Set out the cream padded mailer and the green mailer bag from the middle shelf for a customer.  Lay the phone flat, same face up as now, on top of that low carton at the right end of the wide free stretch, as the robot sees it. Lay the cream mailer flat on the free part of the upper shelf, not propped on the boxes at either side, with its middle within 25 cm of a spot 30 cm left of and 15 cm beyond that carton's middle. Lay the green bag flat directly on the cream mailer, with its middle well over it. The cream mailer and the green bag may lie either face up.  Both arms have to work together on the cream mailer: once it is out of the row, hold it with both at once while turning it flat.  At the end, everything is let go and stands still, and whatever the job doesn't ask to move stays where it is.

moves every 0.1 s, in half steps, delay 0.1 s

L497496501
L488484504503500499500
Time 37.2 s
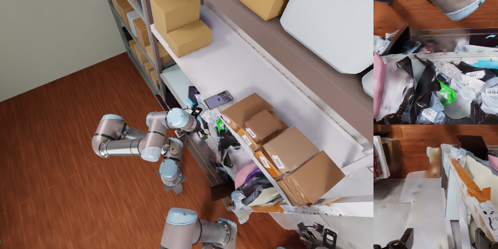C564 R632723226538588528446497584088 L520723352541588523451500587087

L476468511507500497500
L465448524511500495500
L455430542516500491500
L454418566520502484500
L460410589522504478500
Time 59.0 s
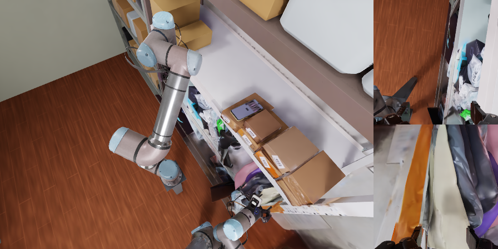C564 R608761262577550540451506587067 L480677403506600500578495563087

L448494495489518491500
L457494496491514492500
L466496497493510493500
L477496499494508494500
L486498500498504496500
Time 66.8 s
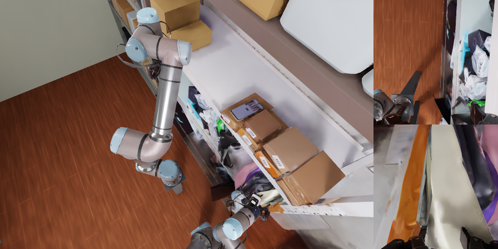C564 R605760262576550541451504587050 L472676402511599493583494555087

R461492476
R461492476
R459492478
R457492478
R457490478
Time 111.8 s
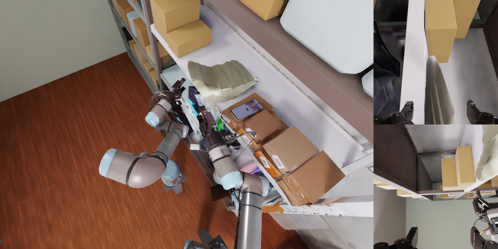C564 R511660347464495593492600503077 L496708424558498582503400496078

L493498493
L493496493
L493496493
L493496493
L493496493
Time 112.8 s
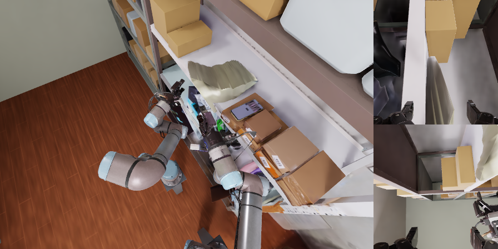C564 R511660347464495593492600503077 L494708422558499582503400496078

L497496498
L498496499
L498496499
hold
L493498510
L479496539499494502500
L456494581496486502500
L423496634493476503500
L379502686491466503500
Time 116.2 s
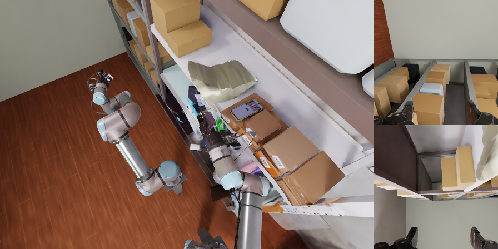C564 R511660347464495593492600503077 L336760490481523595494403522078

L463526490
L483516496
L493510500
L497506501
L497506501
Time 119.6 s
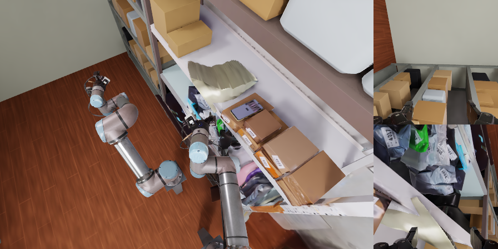C564 R520709369516550585403523504077 L329764488479523595493403523078

R507600476482576534500
R505590470488574528500
R502580468493572522500
R502568465498570518500
R500558464501566513500
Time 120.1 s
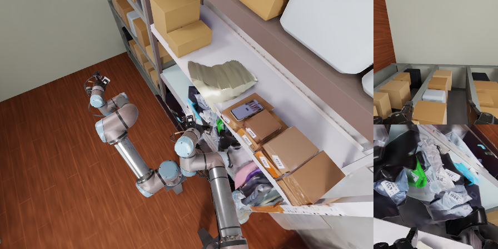C564 R521724365536562570409508540077 L329764488479523595493403523078

R499548466504562508500
R498538467507556504500
R496530471509550501500
R494522472511544498500
R493516474512538496500
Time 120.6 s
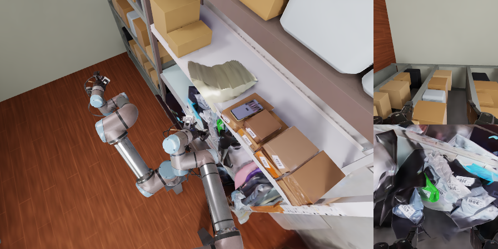C564 R521732360554562557425503567077 L329764488479523595493403523078

R493512478511532495500
R495508482509528497500
R494506487508522496500
R496504492507516497500
R496502495504510498500
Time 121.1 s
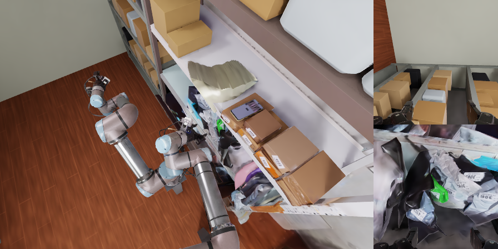C564 R520733356564558550438501578077 L329764488479523595493403522078

hold
hold
hold
hold
hold
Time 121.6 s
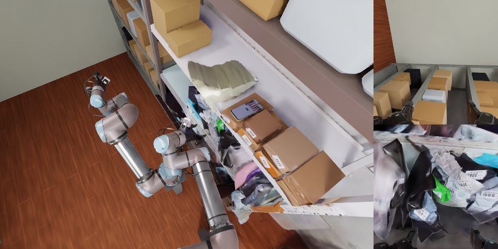C564 R520734356566557549440500580077 L329764488479523595493403522078

R504510508500500500490
R509518511498502499490
R515528517498502496490
R518534519
R521536523498504496500
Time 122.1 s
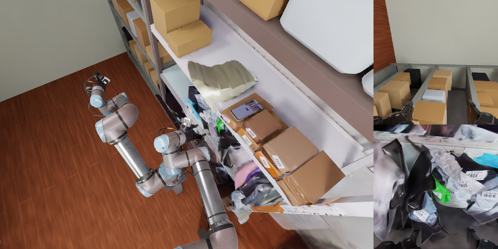C564 R521735357566557548441501581068 L329764488479523595493403522078

R521538523498504496500
R521540523498506496500
R522536522498506496500
R522536522498504496490
R522536522498504496490
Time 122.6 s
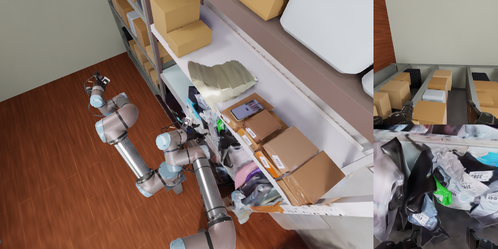C564 R523741360569556546443503582067 L329764488479523595493403522078

R522538522498504496490
R522538524496504495490
R522538524496504495500
R522538524495504497500
R523538523497504498500
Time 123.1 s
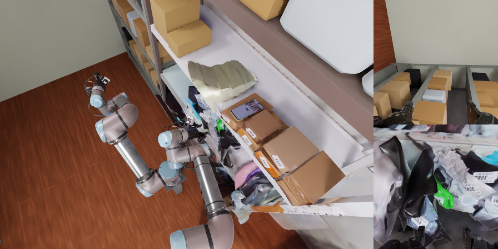C564 R526747363571555544444506583057 L329764488479523595493403522078

R522536522497504498500
R523534523498504496493
R526534522498504496493
R528534523498504496493
R528534523
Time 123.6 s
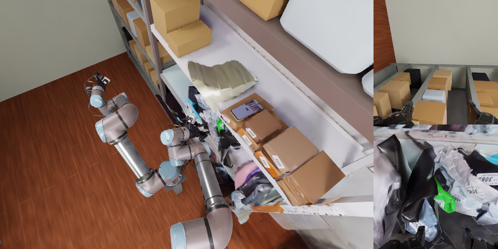C564 R529752367573555541446508584054 L329764488479523595493403522078

R529534524
R529534524498502499500
R529534524
R526530522498502499500
R528528523
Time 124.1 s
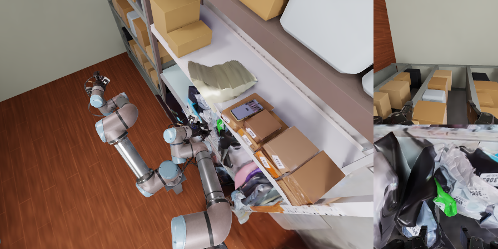C564 R534757370574554540448509585050 L329764488479523595493403522078

R531526523
R532526524
R534526525
R534526525498502499500
R537526524
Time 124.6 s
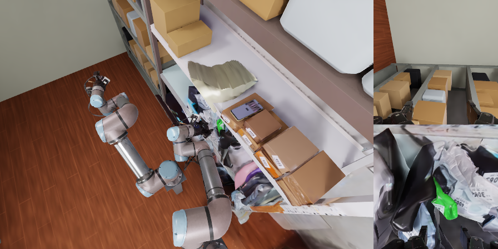C564 R538761374574554539448510585050 L329764488479523595493403522078

R537526524
R533524522
R532522521
R530520520
R528520519
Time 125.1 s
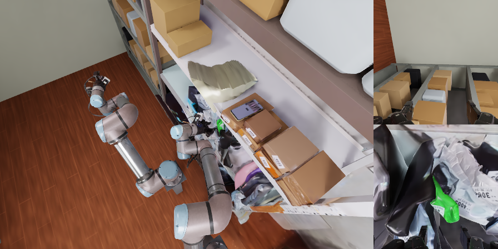C564 R543765377575554538449511585050 L329764488479523595493403522078

R527518518
R525516517
R522514514
R520512513
R518512512
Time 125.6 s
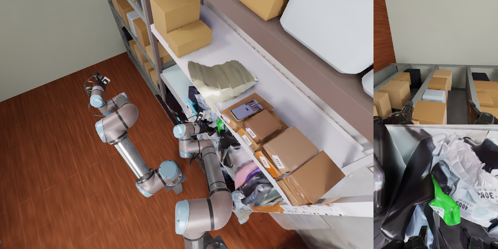C564 R546767380575554538449511585050 L329764488479523595493403522078

R517510511
R515510510
R513508509
R513508509
R512506508
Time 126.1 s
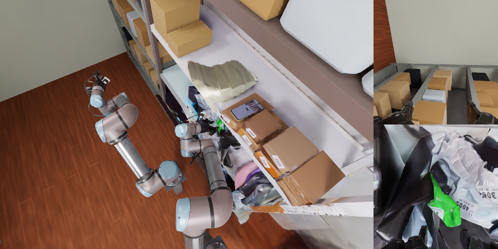C564 R548769381575554538449511585050 L329764488479523595493403522078

R510506507
R510506507
R509504504
R509504504
R509504504
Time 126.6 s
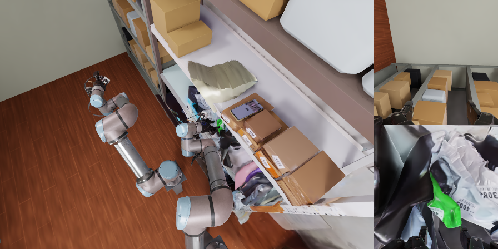C564 R550770382575554538449511585050 L329764488479523595493403522078

R508504506
R508504506
R508504506
R507504504
R507504504
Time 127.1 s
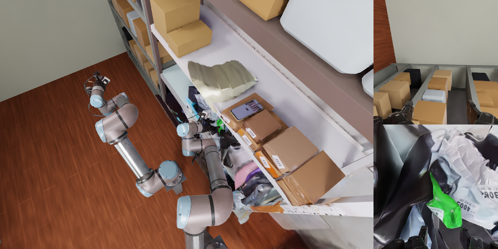C564 R551770383575554538449511585050 L329764488479523595493403522078

R507504504
R507504504
R507504504
R505502503
R504502501
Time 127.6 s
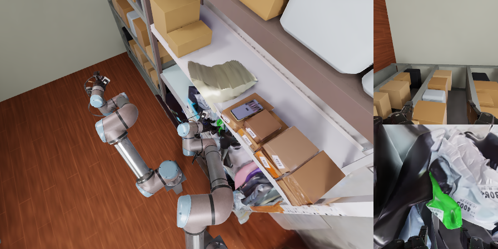C564 R552771383575554538449511585050 L329764488479523595493403522078

hold
hold
hold
hold
hold
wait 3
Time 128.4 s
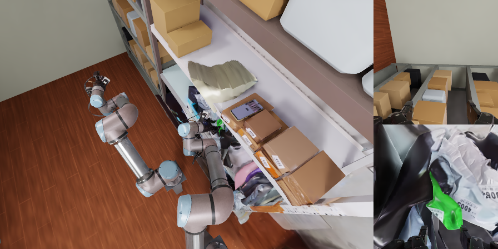C564 R552771383575554538449511585050 L329764488479523595493403522078

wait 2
R508502506
R517510511
R525514517
R532520521
R532522521
R532522521
R528520519
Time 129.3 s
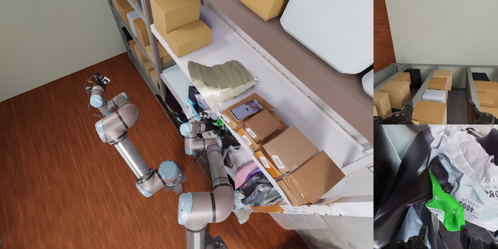C564 R556773385575554538449511585050 L329764488479523595493403522078

R527520518
R523518515
R522516514
R520516513
R518514512
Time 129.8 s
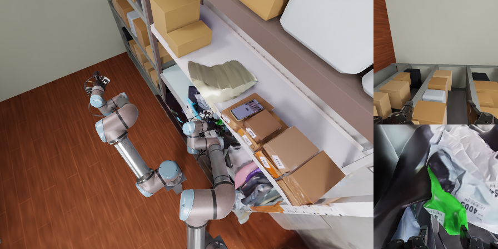C564 R559775388575554538449511585050 L329764488479523595493403522078

R517514511
R515512510
R513512509
R513510509
R512510508
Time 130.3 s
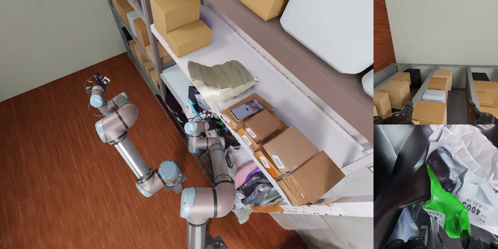C564 R562776389575554538449511585050 L329764488479523595493403522078

R510510507
R510508507
R508508506
R508508506
R508508506
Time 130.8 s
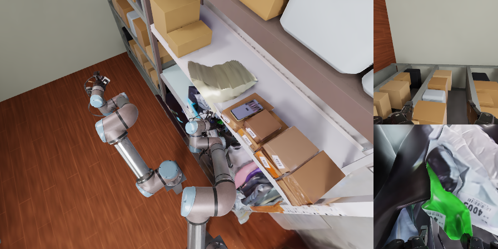C564 R563777390575554538449511585050 L329764488479523595493403522078

R506508506
R506508506
R506508506
R507508504
R508508506
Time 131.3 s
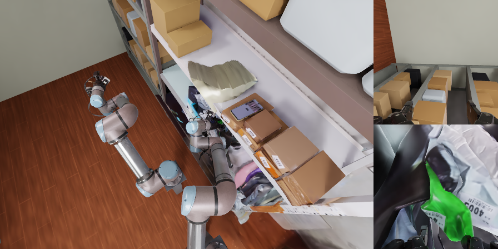C564 R564778390575554538449511585050 L329764488479523595493403522078

R508508506
R508508506
R504506505
R505506503
R503506502
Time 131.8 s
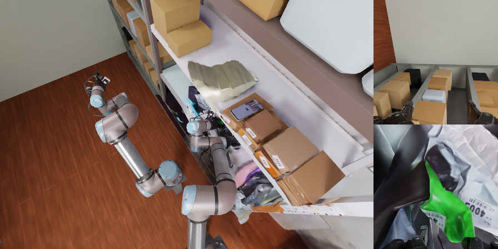C564 R565778391575554538449511585050 L329764488479523595493403522078

R502506501
R502504501
R502504501
hold
R500502500500500500460
R500502500500500500460
R498502499500500500460
hold
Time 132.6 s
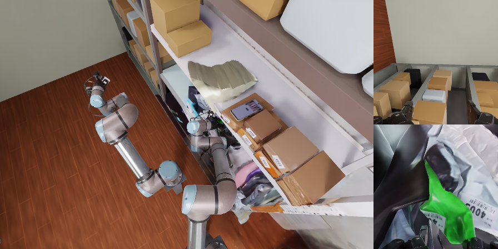C564 R566779391575554538449511585042 L329764488479523595493403522078

R498500499500500500466
R498498499500500500480
R498498499500500500487
R498498499500500500488
R498498499500500500488
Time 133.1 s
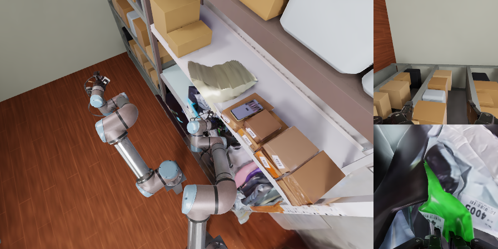C564 R566779391575554538449511585012 L329764488479523595493403522078

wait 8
R491498496
R481498490
R471496483
R462498477
R459498475
R457498474
R458498472
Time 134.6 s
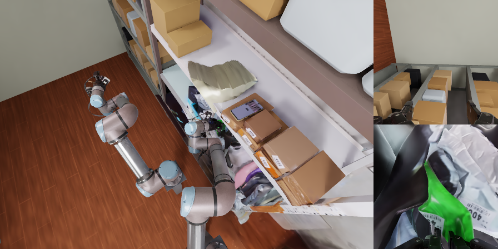C564 R561778389575554538449511585012 L329764488479523595493403522078

R463500476
R463500476
R462500475
R459500475
R457498474
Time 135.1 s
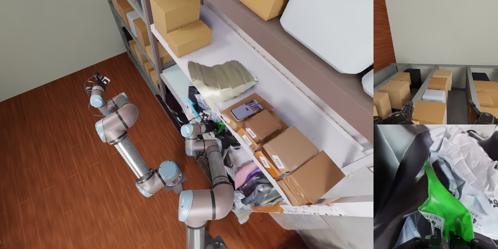C564 R556778385575554538449511585012 L329764488479523595493403522078

R457498474
R457498474
R458498472
R463500476
R463498476
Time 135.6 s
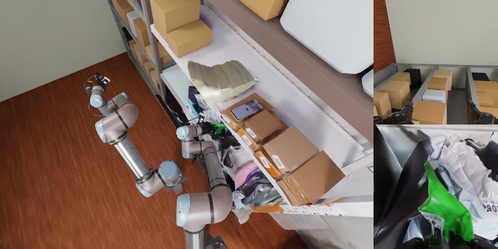C564 R549777381575554538449511585012 L329764488479523595493403522078

R461498476
R461496476
R459496475
R457494474
R457494474
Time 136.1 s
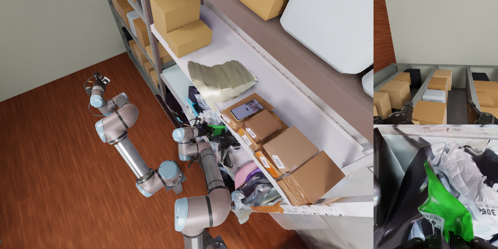C564 R544776378575554538449511585012 L329764488479523595493403522078

R457494474
R465496477
R441476466
R420458454
R399430443
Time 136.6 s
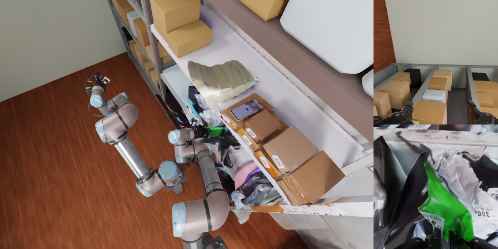C564 R537775374575554538449511585012 L329764488479523595493403522078

R386410436
R377400433
R373394430
R393412441
R414434452
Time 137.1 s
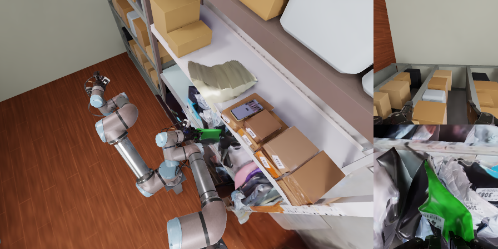C564 R520762364575554538449511585012 L329764488479523595493403522078

R434452461
R448464470
R454470475
R459474478
R461476479
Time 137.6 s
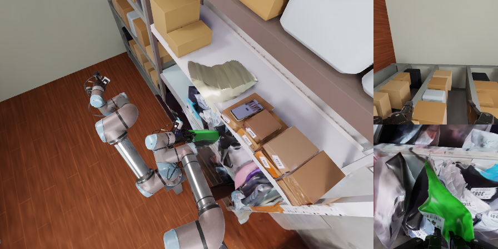C564 R510755359575554538449511585012 L329764488479523595493403522078

R466478482
R469480482
R472482484
R474482485
R476484486
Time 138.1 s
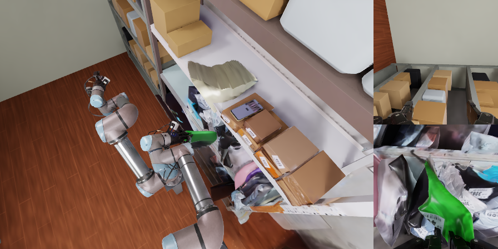C564 R505751356575554538449511585012 L329764488479523595493403522078

R477486487
R479486488
R481488490
R482488491
R484490492
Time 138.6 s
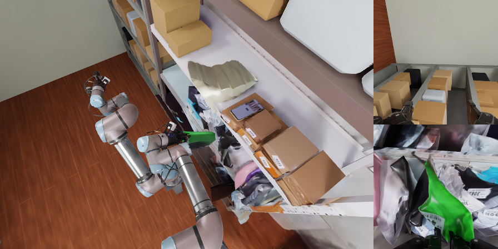C564 R502749354575554538449511585012 L329764488479523595493403522078

R486492493
R487492494
R489492495
R489494495
R491494496
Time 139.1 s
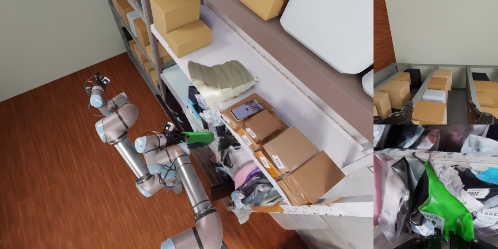C564 R499748353575554538449511585012 L329764488479523595493403522078

R492494494
R493496496
R493496496
R493496496
R492496497
